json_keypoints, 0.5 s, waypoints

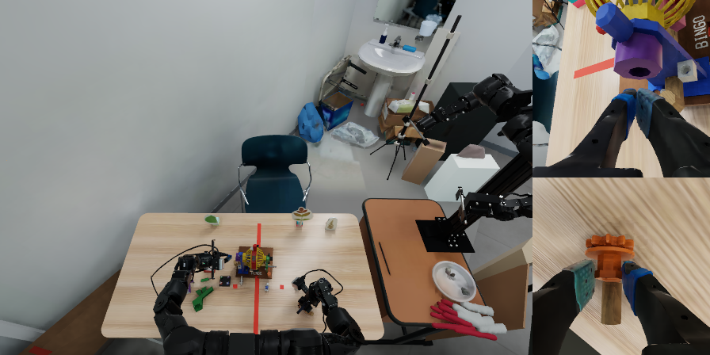R 203 -221 29, -9 25 -96, 67 -70 -25, 17. L 386 103 129, 33 -81 -48, -82 1 -58, 0. Camera -68 -62 1273, 62 0 -78, -1 -100 -1
{"right": {"points": [214.2, -251.6, 144.4, 190.6, -208.3, 33.4, 215.4, -234.3, 24.2]}, "left": {"points": [346.6, 199.9, 186.9, 378.0, 102.8, 123.0, 394.3, 102.6, 134.5]}}

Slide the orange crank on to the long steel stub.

{"right": {"points": [215.4, -252.5, 172.6, 199.7, -215.5, 59.2, 213.3, -229.4, 54.5]}, "left": {"points": [346.6, 200.0, 186.9, 378.0, 102.9, 123.0, 394.3, 102.7, 134.5]}}
